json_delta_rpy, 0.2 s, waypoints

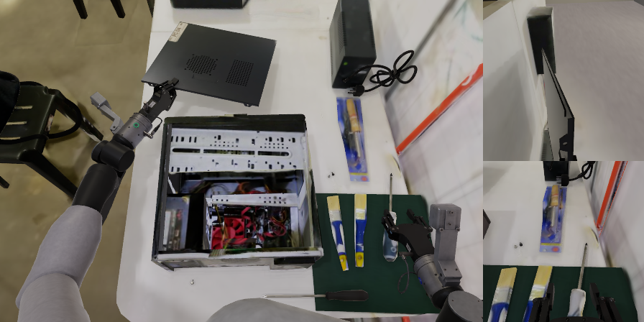R 394 -258 94, 82 17 -55, 20 -98 0, 47. L 632 358 129, 95 -32 -3, 2 -2 100, 7. Camera 112 63 831, 42 9 -90, 21 -98 0

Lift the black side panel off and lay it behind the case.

{"right": {"position": {"x": -0.1, "y": 0.2, "z": -0.2}, "rotation": {"roll": 0.0, "pitch": 0.0, "yaw": 0.1}}, "left": {"position": {"x": -0.1, "y": 1.4, "z": -32.2}, "rotation": {"roll": -0.4, "pitch": 0.4, "yaw": 0.3}, "grip": 0.00}}
